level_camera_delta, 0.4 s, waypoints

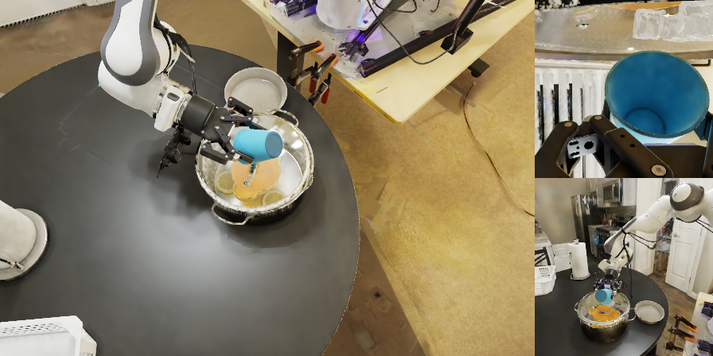R -23 734 436, 89 27 -37, 38 -1 92, 71. Camera 904, 0 90 44, 100 0 0

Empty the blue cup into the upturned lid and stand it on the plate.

R543477483521501542460
